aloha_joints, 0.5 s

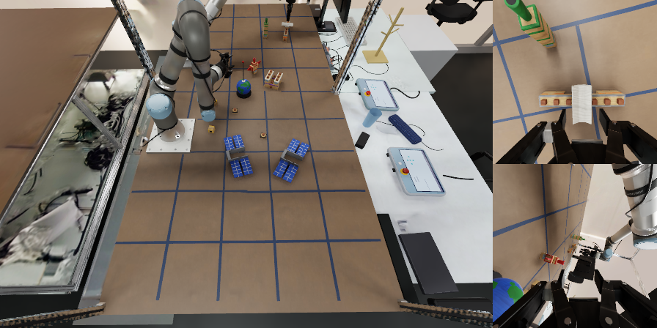R joints 103 -55 147 -255 -41 -119, 342 49 191, 43 88 -20, -14 29 95, 55. L joints -58 -141 -50 -78 90 -137, 767 686 118, 0 0 -100, 20 98 0, 60. Camera 434 -1131 991, -1 49 -87, 100 -1 -1
[-1.016, -2.465, -0.873, -1.357, 1.566, -2.388, 0.68, 1.798, -0.957, 2.573, -4.448, -0.707, -2.078, 0.63]

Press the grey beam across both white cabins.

[-1.016, -2.484, -0.900, -1.310, 1.566, -2.388, 0.79, 1.798, -0.957, 2.573, -4.448, -0.707, -2.078, 0.63]
